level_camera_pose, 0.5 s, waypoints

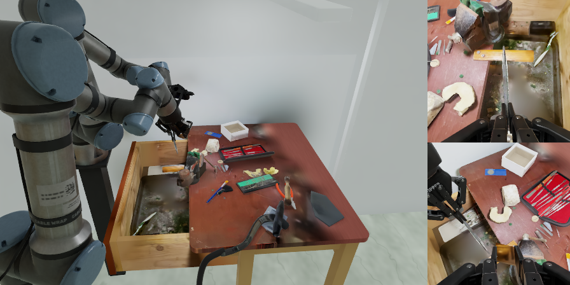R -117 572 987, 23 86 45, 90 -2 -43, 27. L -170 670 1114, 19 86 -47, -97 8 -24, 5. Camera 742, 0 53 85, 100 -1 0
R471643497523586545590498457027 L458667529519586453403508476005

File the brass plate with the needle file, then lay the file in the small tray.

R471643497523586545590498457000 L454681534514592464414493449000
